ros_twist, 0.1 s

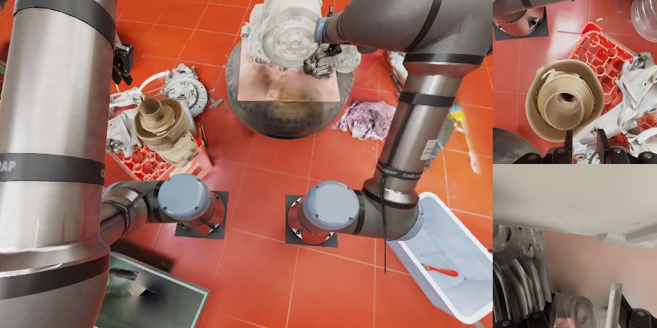R 771 -269 45, 36 34 -87, 90 11 42, 58. L 239 335 357, 0 0 -100, 9 100 0, 26. Camera -144 -6 737, 41 6 -91, 7 -100 -4

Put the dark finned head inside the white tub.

right_twist: {linear: {x: -0.034, y: -0.008, z: -0.008}, angular: {x: 0.03, y: 0.23, z: -0.18}}
right_gripper: {position: 0.087}
left_twist: {linear: {x: 0.000, y: 0.000, z: 0.000}, angular: {x: 0.00, y: 0.00, z: 0.00}}
left_gripper: {position: 0.026}
